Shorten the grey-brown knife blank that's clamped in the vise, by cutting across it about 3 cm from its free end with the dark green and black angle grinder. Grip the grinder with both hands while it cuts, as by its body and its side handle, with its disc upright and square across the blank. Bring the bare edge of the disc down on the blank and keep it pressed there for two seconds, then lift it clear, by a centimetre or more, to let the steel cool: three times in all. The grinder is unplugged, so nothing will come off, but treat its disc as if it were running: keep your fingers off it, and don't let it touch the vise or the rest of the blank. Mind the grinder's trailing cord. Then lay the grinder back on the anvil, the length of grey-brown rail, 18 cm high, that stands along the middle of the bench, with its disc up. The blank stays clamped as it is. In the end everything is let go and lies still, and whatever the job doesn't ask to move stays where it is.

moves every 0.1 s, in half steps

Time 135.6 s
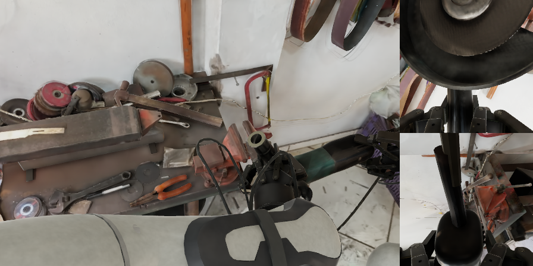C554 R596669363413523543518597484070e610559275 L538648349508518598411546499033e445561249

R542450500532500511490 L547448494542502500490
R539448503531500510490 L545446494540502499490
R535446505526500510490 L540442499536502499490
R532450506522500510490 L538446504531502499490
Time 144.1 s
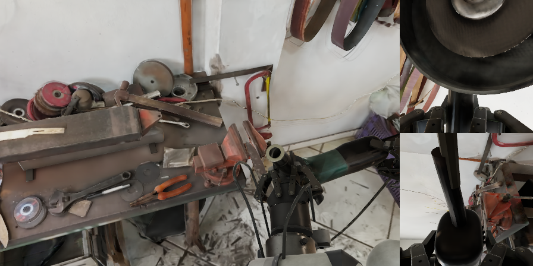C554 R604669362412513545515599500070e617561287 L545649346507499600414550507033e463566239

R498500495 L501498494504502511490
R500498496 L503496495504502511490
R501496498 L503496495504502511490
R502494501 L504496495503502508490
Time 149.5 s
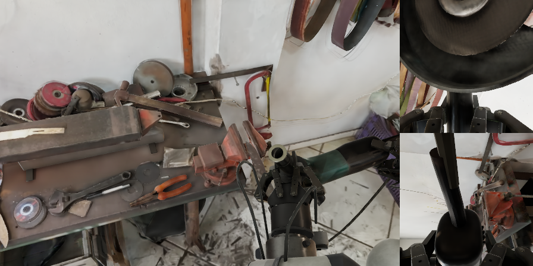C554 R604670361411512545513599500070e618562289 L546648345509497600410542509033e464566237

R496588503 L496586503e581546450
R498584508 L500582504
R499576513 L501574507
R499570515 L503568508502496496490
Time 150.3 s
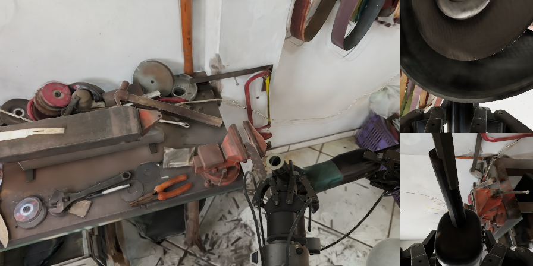C554 R604681360411510544510599496070e624566301 L546656346510494599409541512034e474572231

R499550511510502494490 L493570501493496492490
R498546510511502492490 L494568499491496491490
R498542510511502492490 L492566498491496491490
R498542510511502492490 L492566498490496493490
R498540510511502492490e509520542 L492564498490496493490
R498538510511502492490 L492562498490496493490
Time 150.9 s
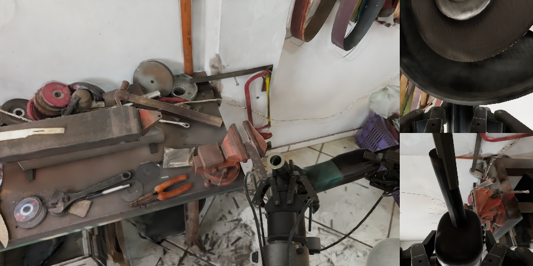C554 R604681360411510545509600496070e624567302 L547656346510493599409540512034e474572231

R498536510511502492490 L492560498490496493490
R498534510511500492490 L492558498490496493490
R498534510511502492490 L492556498490496493490
R498532510511502492490 L492556498490496493490
R498530510511502492490 L492554498490496493490
R498528510511502492490 L492552498490496493490
R498526510511502492490 L492550498490496493490
R498526510511502492490 L492548498490496493490
R498524510511502492490 L492548498490496493490
R498522510511502492490 L492546498490496493490
R498520510511500492490 L492544498490496493490
R498520510511502492490 L492542498490496493490
R498518510511502492490 L492540498490496493490
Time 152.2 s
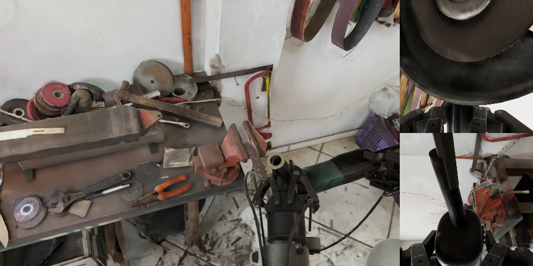C554 R604681360411510545509600496070e624567302 L547656346510493599409540512034e474572231

R498516510511502492490 L492540498490496493490
R498514510511502492490 L492538498490496493490
R498512510511502492490 L492536498490496493490
R498490510511502492490 L492514498490496493490
R498468510511500492490 L492490498490496493490
R496444509510500494490 L491464500490496493490
R495426506507502494490 L491442500490496493490
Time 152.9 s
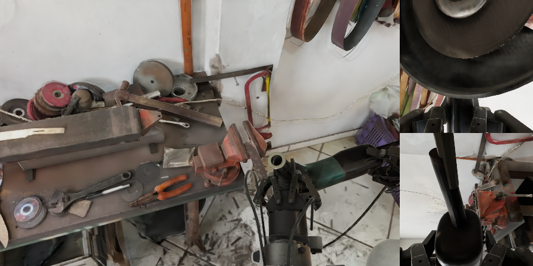C554 R605676362411510545511599500070e622565298 L547654346510493599409541512034e472571231

R493420501 L489428499490496493490e420454533
R490418498 L487426500490496493490e414454541
R488446497 L485452499490498493490
R486474496 L485478499493498492490
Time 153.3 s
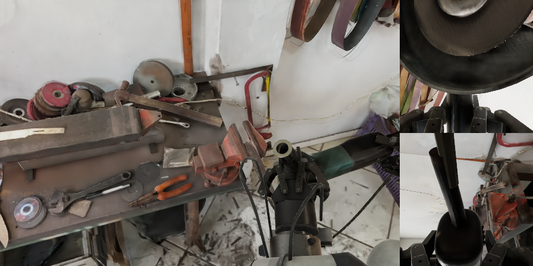C554 R605664362411510545512599501070e617561285 L547643346509495599410541510034e463566235

R486498496 L485500499494498493490
R488510497 L488508501495498496490
R490512498 L493508501
R493510501 L495504502
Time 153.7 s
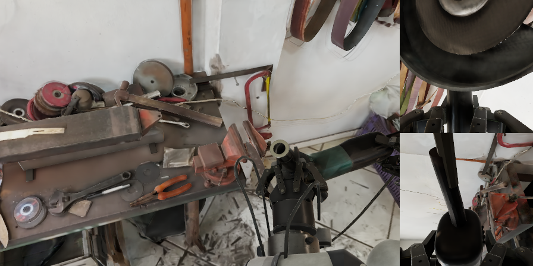C554 R604664361412511546512599501070e615560282 L546643346509497600410542509033e460564237

R495506502 L496502503
R494504504 L496502503
R494504504 L498500504
R496504505 L498500504
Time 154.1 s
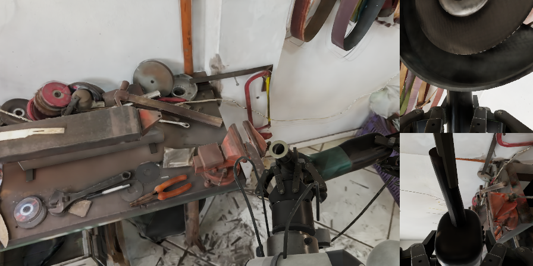C554 R604664361412511546513599500070e615560282 L546643346509497600410542509033e460564237

R496502503 L498498504
R496502503 L500498504
hold
hold
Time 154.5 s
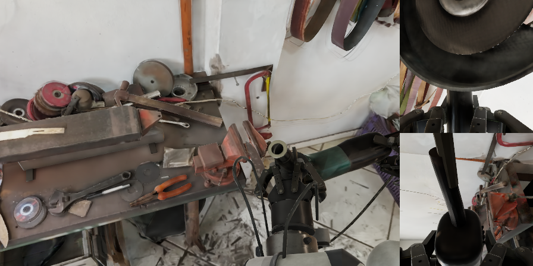C554 R604664362412511546513599500070e615560282 L545643346508498600410543509033e460564237

L504498502
L504496502
L504496502
R494478508497498501490 L494472508497500496490
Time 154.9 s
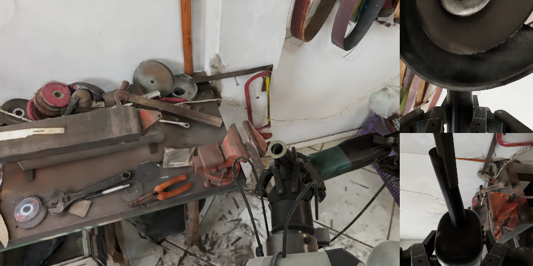C554 R603665362412511546513599500070e615560282 L545644346508498600410543508033e460564237

R486454516496498500490 L483448517495498496490
R466442530490496498490 L465436532489498495490
R451434543483494494490 L448432544484498497490
R448440544482494491490 L443442546482498496490
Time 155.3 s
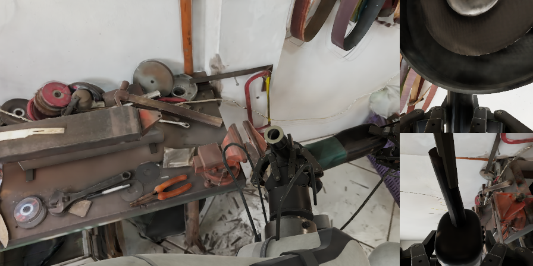C554 R600660365411510544511599498070e613560279 L542637350505499600411545505033e453562243

R439452544480494491490 L432458550478500496490
R435462544479494488490 L430470551476500495490
R435470544478496490490 L428476550476502495490
R432474545478496490490 L425480551476502495490e347530594
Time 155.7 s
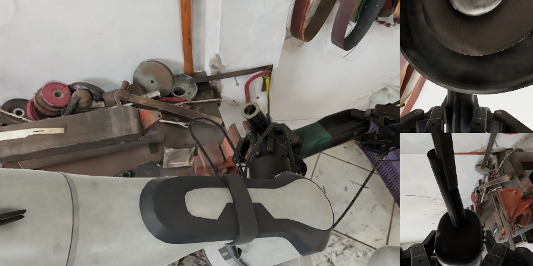C554 R589655373410518539514598486070e608559273 L530633360501513599413549495033e432562260

R432476550479496488490 L429482548478504496490
R437476550479496488490 L435482544479504497490
R438476552480496486490 L436482543479506497490
R439474555480496486490 L437482545480506495490
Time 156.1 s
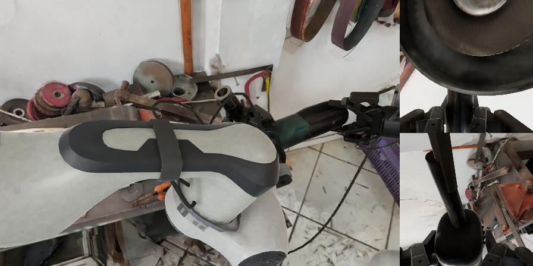C554 R579655379409525534517595475070e606559272 L519633368499524597415551486033e417565268

R439474555480498486490 L439480544482508496490
R439476555480498486490 L438482544482508496490
R438478557480498486490 L438482544480508495490
R440480558480500486490 L440484543480508495490
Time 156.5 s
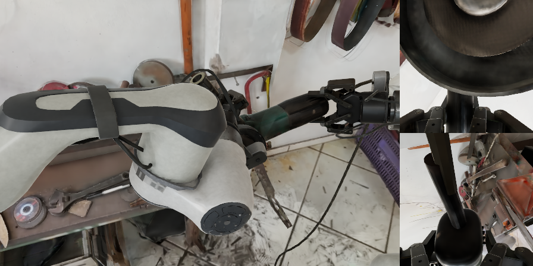C554 R567654385410533528522590463070e604559274 L506634377499536593418553478033e402571271

R439484560481500484490 L439486544478508494490
R438486561479500484490 L439488544478508494490
R439490564481500484490 L442488543478508494490
R440492567478500485490 L444488544477510493490
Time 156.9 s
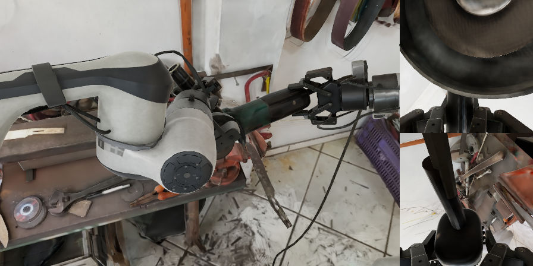C554 R556653390412541522526584452070e602559275 L494636385500548588421553471033e391577272

R439496569478500485490 L445488542477510493490
R442498568479502484490 L448488540479512492490
R442498568479502484490 L448488540478512490490
R443498566478502481490 L446490539478514490490e452536495
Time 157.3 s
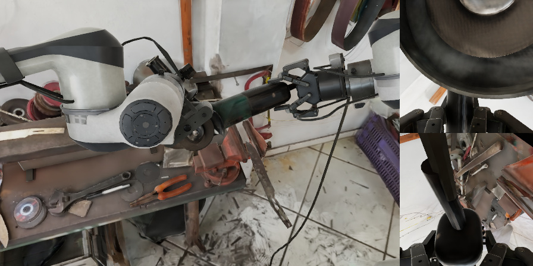C554 R546653394413546517529577443070e600559280 L483638392501558581423552464033e384582273

R446498563478502481490 L452488537479514488490e458534496
R446498563479502479490 L450486536481514489490
R445500565479504479490 L450486536481514489490
R449500562481504480490 L453484535483514490490
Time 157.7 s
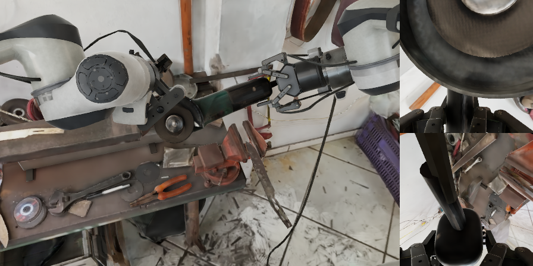C554 R533653398416553510532564431070e598559286 L470643399507571570425550456033e378588273

R447502561481504480490 L452484537482516487490
R445504560479506479490 L449484538482518487490
R448504559481506480490 L451482539484518488490e471542511
R444506558482506478490 L447482537484518488490e474542512
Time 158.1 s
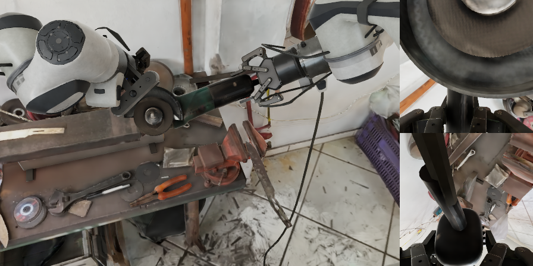C554 R522653400418558503534552421070e596560292 L458648405513580559427548451033e373594274

R444508558482506478490 L446480539484516488490
R449510556483506479490 L450478536485516489490
R446512554483508479490 L449476538485518491490
R442514552483508481490 L445478541485518491490
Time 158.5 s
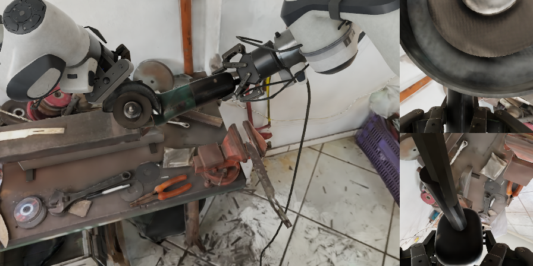C554 R511653401421562496534538414070e594562298 L447652408520586546428545447033e370600277

R446516550483508481490 L446476539485518489490
R442518548483508481490 L444476540485518489490
R438518546484508482490 L439478540485518489490e507526532
R440518543486508482490 L441474541489518490490e511520532
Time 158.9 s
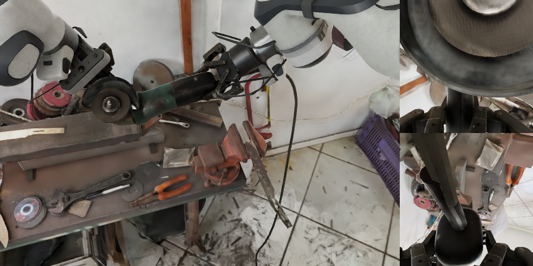C554 R500654401424564491532525409070e591564303 L437657411525591534428541444033e369605280

R437520541486508482490 L437474541489518490490
R434522537483508483490 L434476537489518490490
R438524537485510484490 L436476536489518490490
R436530536485510484490 L436482538491518491490
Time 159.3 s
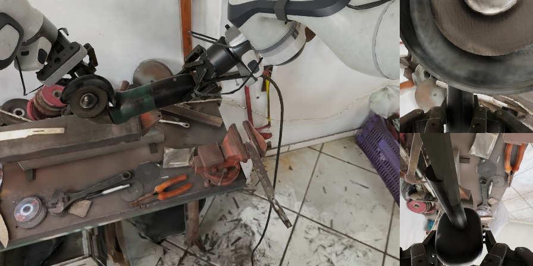C554 R486655401426566486528511405070e586568309 L423661414530593519425536444033e371609286

R435536534487510485490 L434488537491518491490
R449536533491508487490 L446484534495516491490
R456544532493506488490 L452492532497514492490e528512535
R460552530493506488490 L455498530499512493490e527512532
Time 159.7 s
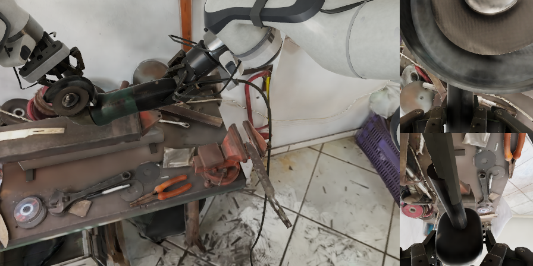C554 R475658400427566483524502403070e582572315 L413668416533594509424532444033e374613292

R471558528496504489490 L466502526503510493490
R480562528500502491490 L473502525507510494490
R497562530502502492490 L489500524509508495490
R508560530503500493490 L499498522511508494490
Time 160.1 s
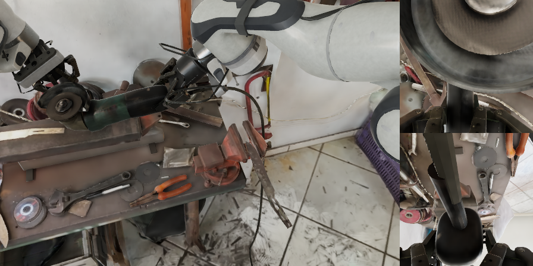C554 R469665400428567482523498403070e579575319 L408675416534594504423530444033e375616294

R515556529503500493490 L506494520511506494490
R516554532505500494490 L509490524515506496490
R518552533507500494490 L508488526517506497490
R515552534507500494490 L508486526516506499490
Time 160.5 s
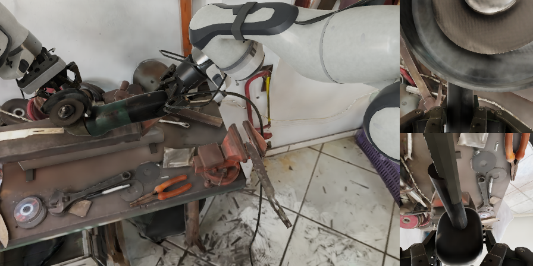C554 R469670400428567481523496403070e578577320 L408681416536593503423531443033e375619295

R516544532507500494490 L508476526518506500490e496492494
R514542531509500495490 L506478525517506501490
R514544531509500495490 L504484524517506501490
R514548531509500495490 L505490522515506501490
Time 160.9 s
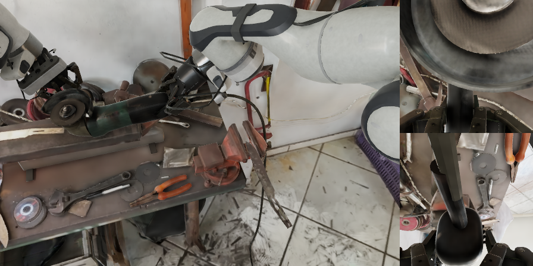C554 R470672400429567480523496403070e578577321 L408681416536593503423531444033e375619295

R512552530509500495490 L505496522515506501490
R512554530509500495490 L505500522515506501490
R511554529509500495490 L503504521515506501490
R510548531511500496490 L503502521515506501490
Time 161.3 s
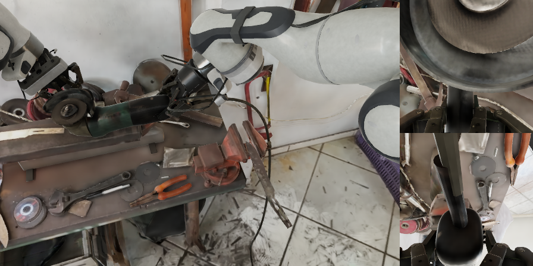C554 R470674400429567480523495403070e577578322 L409682416536593503423531444033e375619295

R508542530511500496490 L502502519515506501490
R506536529511500496490 L500500518515506501490
R506532529512500497490 L500500518515506501490
R506532529512500497490 L500500518513506500490
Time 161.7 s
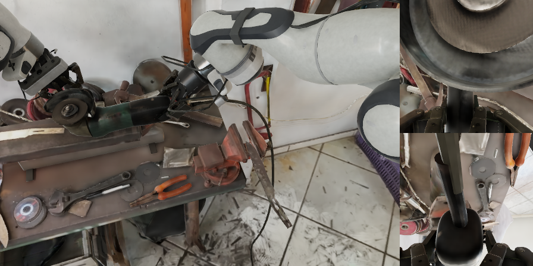C554 R471675400429568480523495403070e577578323 L409682416536593504423532444033e375619295

R506532529512500497490 L500500518513506500490
R506530529511500496490 L500500518513506500490
R505522527510502498490 L500500518513506500490
R502508523507502499490 L500500518513506500490
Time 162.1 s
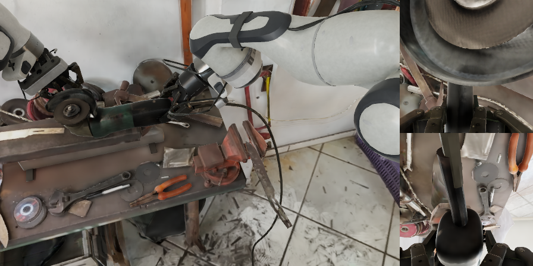C554 R471678401430568481524497403070e577579324 L409682417536593504423532444033e375619295

R502506523505502498490 L501502516513506500490
R503506521505504498490 L501502516513506501490
R503506521 L501502516513506501490
R502506519 L501502516513506501490
